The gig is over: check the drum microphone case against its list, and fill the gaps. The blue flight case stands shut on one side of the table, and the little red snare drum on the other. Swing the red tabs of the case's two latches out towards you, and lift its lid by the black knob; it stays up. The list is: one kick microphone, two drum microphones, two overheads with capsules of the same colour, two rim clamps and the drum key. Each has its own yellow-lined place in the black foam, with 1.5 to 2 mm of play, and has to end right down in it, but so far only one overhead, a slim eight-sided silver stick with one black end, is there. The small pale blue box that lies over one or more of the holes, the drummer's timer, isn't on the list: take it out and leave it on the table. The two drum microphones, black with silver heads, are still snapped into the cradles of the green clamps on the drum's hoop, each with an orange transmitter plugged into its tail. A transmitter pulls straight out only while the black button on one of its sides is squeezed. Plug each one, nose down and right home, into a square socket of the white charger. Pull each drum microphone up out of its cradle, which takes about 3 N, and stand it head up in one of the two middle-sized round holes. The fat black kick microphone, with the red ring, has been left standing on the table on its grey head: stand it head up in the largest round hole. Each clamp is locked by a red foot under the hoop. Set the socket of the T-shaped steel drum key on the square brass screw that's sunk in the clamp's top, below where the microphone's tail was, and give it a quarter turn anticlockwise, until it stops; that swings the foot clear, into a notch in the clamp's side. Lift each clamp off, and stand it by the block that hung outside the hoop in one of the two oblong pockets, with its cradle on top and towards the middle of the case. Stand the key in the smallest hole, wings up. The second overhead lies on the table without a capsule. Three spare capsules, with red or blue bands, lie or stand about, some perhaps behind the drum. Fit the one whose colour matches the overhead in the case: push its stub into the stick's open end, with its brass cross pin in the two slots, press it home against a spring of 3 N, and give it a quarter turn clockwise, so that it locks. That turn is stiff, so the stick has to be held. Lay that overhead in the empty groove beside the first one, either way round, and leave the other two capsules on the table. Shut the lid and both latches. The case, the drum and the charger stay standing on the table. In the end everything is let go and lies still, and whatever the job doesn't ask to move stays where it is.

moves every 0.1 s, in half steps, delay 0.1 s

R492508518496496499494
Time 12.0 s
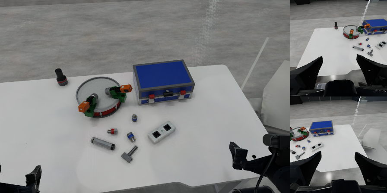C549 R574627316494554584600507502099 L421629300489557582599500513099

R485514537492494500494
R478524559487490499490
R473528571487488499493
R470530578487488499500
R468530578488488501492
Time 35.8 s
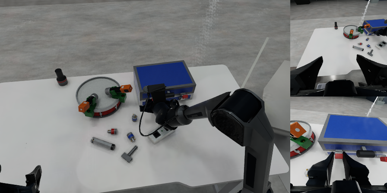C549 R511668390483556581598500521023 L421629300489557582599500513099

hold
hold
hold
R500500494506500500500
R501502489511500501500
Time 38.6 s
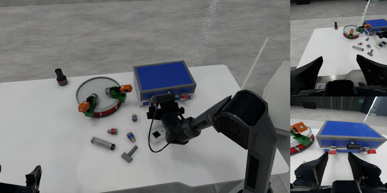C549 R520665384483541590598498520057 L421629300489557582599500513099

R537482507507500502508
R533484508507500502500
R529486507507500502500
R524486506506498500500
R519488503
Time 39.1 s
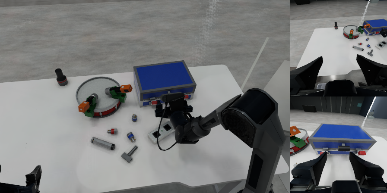C549 R526663385482538591598499519065 L421629300489557582599500513099

R517488504
R517490504504500501500
R519490503
R515490502
R511492501
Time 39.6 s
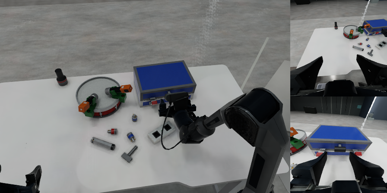C549 R529662386482536592598499520065 L421629300489557582599500513099

R507492502
R504494501
R504494501
R504494501
R504496501
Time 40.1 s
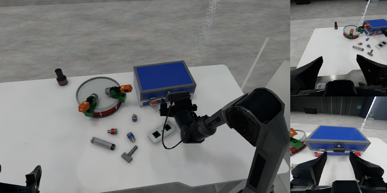C549 R530661386482535592598499520065 L421629300489557582599500513099

hold
hold
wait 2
R499504511500500500495
R495508522500498502495
R492514539500498502495
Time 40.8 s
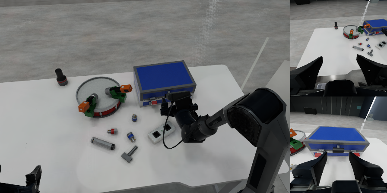C549 R530661387482535592598499520060 L421629300489557582599500513099

R488520551
R489518544
R490518534
R492514518
R494512508
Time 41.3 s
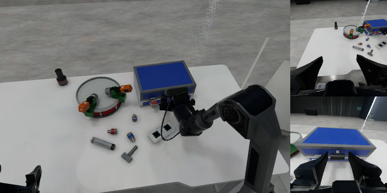C549 R529663394481533592598499520058 L421629300489557582599500513099

R495510503
R495510503
R495508503
R495508503
R496506501500500500495
R498504500500500500495
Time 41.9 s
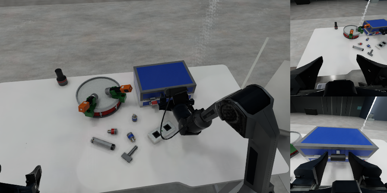C549 R529664395481534592598499520057 L421629300489557582599500513099

R498502500500500500492
R498498500500500500492
R498498500502500500492
R500500500500500500492
R500500500500500500492
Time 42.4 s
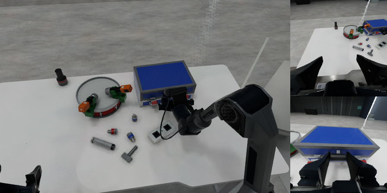C549 R528665395481535592598499520043 L421629300489557582599500513099

R502498500500500500492
R502498500500500500493
R502500500500500500495
R502500500500500500495
R502494500502500500506
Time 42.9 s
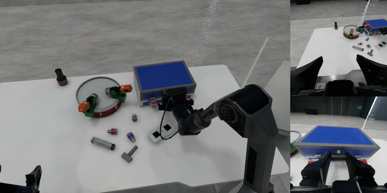C549 R528665395481535592598499521040 L421629300489557582599500513099

R500490502
R498480500504500501500
R498468500
R499450504507500502500
R502436508511500501500
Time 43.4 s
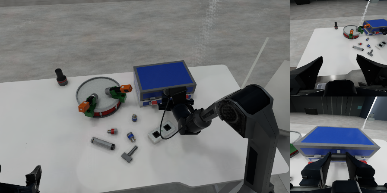C549 R528663395481534592598499521040 L421629300489557582599500513099

R500422515513500503500
R499414519516500504500
R497406528517502504500
R494398533517502504500
R491396544520500505500
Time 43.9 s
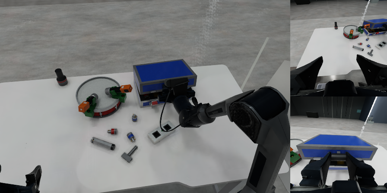C549 R528652399480530593598500521040 L421629300489557582599500513099

R490396550522500505500
R488400557524500506500
R486408559524500504500
R485416564522500505500
R484422568517500504500
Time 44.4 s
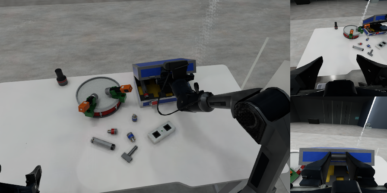C549 R525637409479519596598500521040 L421629300489557582599500513099

R485430572515500502500
R484438574511500501500
R483446577509500502500
R483456579
R483464579
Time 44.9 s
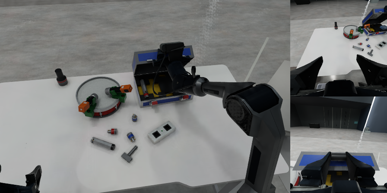C549 R522627425479512597598499521040 L421629300489557582599500513099

R483472579
R483480577
R484488568
R488492551
R490496542
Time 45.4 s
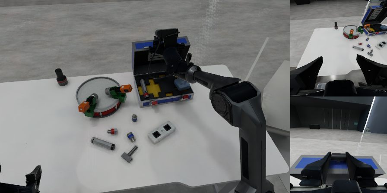C549 R518624441479510597598500521040 L421629300489557582599500513099

R491498535
R491498531
R493498520
R494498518
R496500516
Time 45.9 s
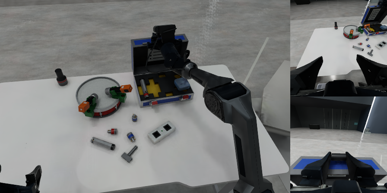C549 R517624448479510597598500521040 L421629300489557582599500513099

R494500516
R496498516
R495500514
R495500514
R496498509
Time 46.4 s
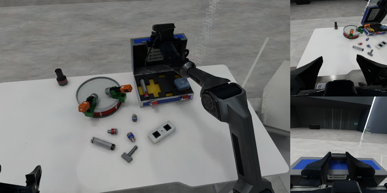C549 R516625452479510597598500521040 L421629300489557582599500513099

R497498505
hold
hold
R498496500500500500518
R498496500500500500518
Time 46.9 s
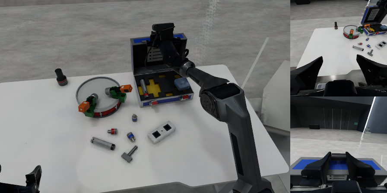C549 R516625452479510597598500521043 L421629300489557582599500513099

R498498499500500500510
hold
hold
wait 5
R500500492
R499500482
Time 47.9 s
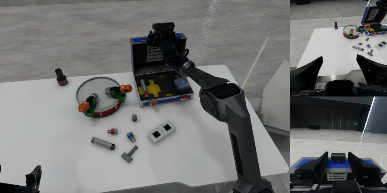C549 R516625452479510597598500521057 L421629300489557582599500513099

R504494460498498500500
R508484442499496502500
R512484427493490506508
R515484420487486507508
R512484443491488506500
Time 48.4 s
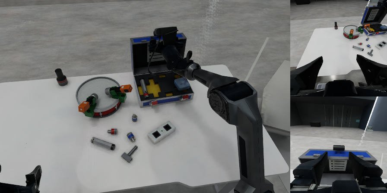C549 R518626442476516596597501524062 L421629300489557582599500513099

R512498443483488506500
R516512434474488505500
R514516441474490505500
R513520437474492503507
R516526432471494501507
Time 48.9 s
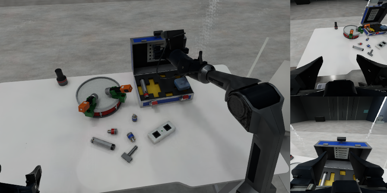C549 R520627428467529590594508532066 L421629300489557582599500513099

R516528434473494499500
R516530432472498497505
R515532428472500495505
R514534426471502493500
R513534431473504492505
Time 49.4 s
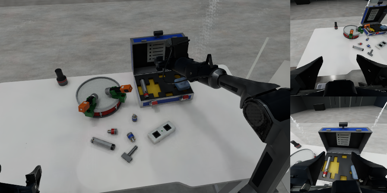C549 R523633413465548581594512533075 L421629300489557582599500513099

R512524449483508492505
R511526448485508489500
R512530441482508488500
R509524454487506491500
R510526458489506490505
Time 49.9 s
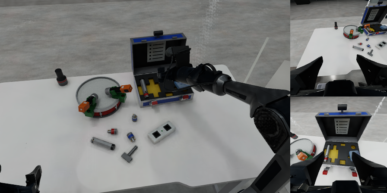C549 R526639401473561574596509528080 L421629300489557582599500513099

R509524463491506490505
R509524463491506490500
R509520469492506492500
R508516473494506493500
R507514478495504495500
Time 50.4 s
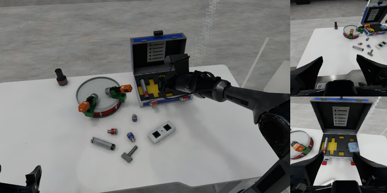C549 R528644394480568571597504524085 L421629300489557582599500513099

R506512482497504497500
R504510484497502497500
R505510486497502497500
R505510486499502494500
R503510487
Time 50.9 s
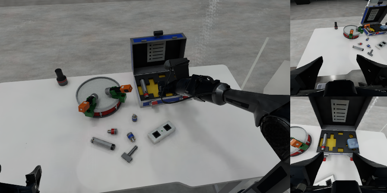C549 R529647390484570569598501522085 L421629300489557582599500513099

R502506491
R501500496
hold
hold
hold
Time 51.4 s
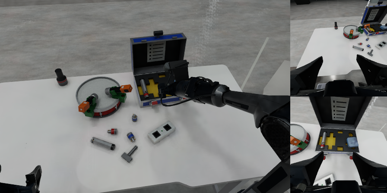C549 R529648390485571569598500522085 L421629300489557582599500513099

hold
hold
hold
hold
R514500515503496505500
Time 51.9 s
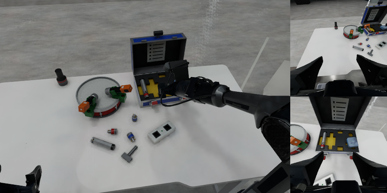C549 R529648389485570569598500521085 L421629300489557582599500513099

R528498530506492509500
R541506547513488511500
R548516558518486512500
R549528562519484512500
R530526544515486509500
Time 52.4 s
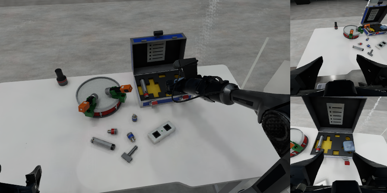C549 R537649397478565573596504526085 L421629300489557582599500513099

R527532541517490504500
R529534540517494504500
R533536541519496501500
R535532539515498502500
R527524532515496500500
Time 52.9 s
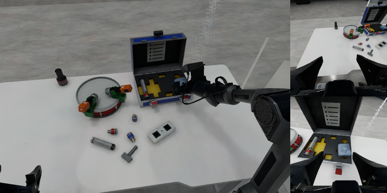C549 R544657405471557577594503533085 L421629300489557582599500513099

R519520526511498501500
R516518521508498500500
R513516517508500500500
R512514515508500500500
R512512515506500500500
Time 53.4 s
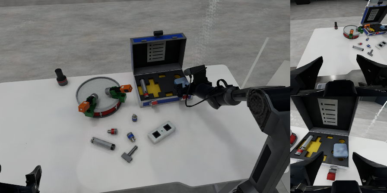C549 R547661408470554579594502535085 L421629300489557582599500513099

R512514514
R512514514504502501500
R509508512506502500500
R507502511506502500500
R507500511
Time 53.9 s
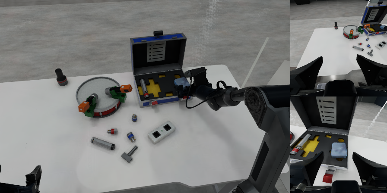C549 R548663409470553580594501535085 L421629300489557582599500513099

R506500509
R506500507
R506500507
R506500507
R503500505
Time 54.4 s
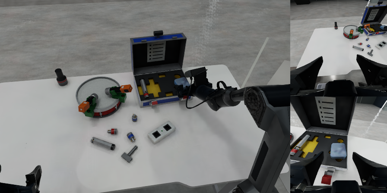C549 R548664410470552580594501534085 L421629300489557582599500513099

hold
hold
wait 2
R496502507500498500492
R489506515500496500492
R488512524500496500493
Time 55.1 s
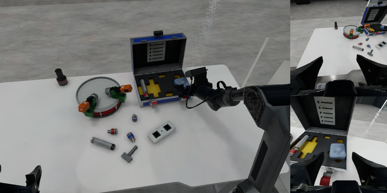C549 R548664411470551581594501534079 L421629300489557582599500513099

R486516526
R486516524
R487512516
R488510511
R488510511
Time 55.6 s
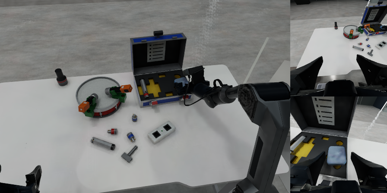C549 R547667416470550581594500535074 L421629300489557582599500513099

R488512511
R486512512
R489510507
R491508504
R491508504
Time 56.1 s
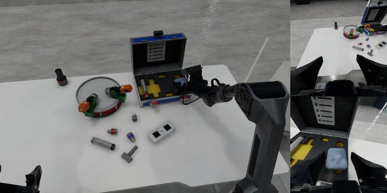C549 R546668419469550581594500535074 L421629300489557582599500513099

R492508502
R493506498
R495506495496498501460
R495504495496498501460
R495504497496500501460
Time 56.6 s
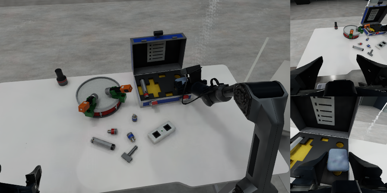C549 R546669419469550581594500535058 L421629300489557582599500513099

R495504497498500499460
R497504497498500499460
R497504497498500499460
R499504496
R499504496
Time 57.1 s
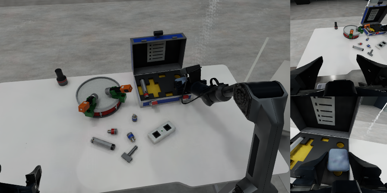C549 R545668419469550581593501536057 L421629300489557582599500513099

R499504496
R500504498
R500504498
R501504498
R501504498
R501504498
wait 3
R500496498
R500488498
R504470499
R508452500
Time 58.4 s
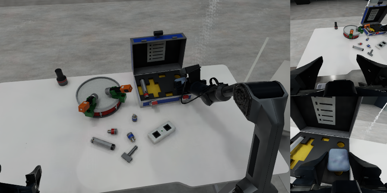C549 R545668419470552580594500535057 L421629300489557582599500513099

R528432495508498500490
R543414489516498500490
R564426484520498499490
R575444479520496499490
R578456476518494499490
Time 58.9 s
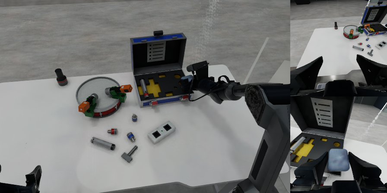C549 R553661415471552580593497536057 L421629300489557582599500513099

R575470472515494500490
R574478473513494501490
R571486471513494501490
R551484481511496501490
R547492484509496504490
